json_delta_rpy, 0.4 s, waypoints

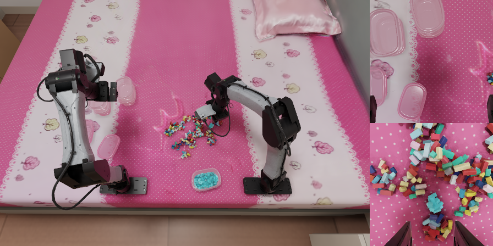R 292 -82 93, -7 18 -98, 89 46 2, 37. L 275 349 317, 47 -2 -88, 0 -100 2, 98. Camera -183 38 966, 46 1 -89, 0 -100 -1

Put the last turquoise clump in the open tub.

{"right": {"position": {"x": 10.3, "y": -6.2, "z": -53.3}, "rotation": {"roll": 0.0, "pitch": 2.3, "yaw": 9.7}}, "left": {"position": {"x": 0.0, "y": 0.0, "z": 0.1}}}
